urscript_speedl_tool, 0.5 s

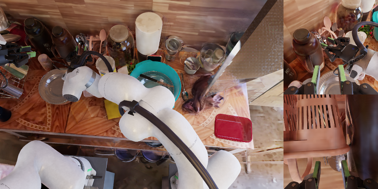R -326 1000 675, -2 27 96, -100 -2 -2, 40. L -479 790 520, 61 56 56, 68 0 -73, 35. Camera 1150, 1 93 37, 100 -1 0

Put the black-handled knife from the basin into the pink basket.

speedl(in_tool([-0.012, -0.001, -0.063, 0.00, 0.00, 0.00]), a=5) # right
rq_move(143) # right
speedl(in_tool([0.000, 0.000, 0.000, 0.00, 0.00, 0.00]), a=5) # left
rq_move(158) # left
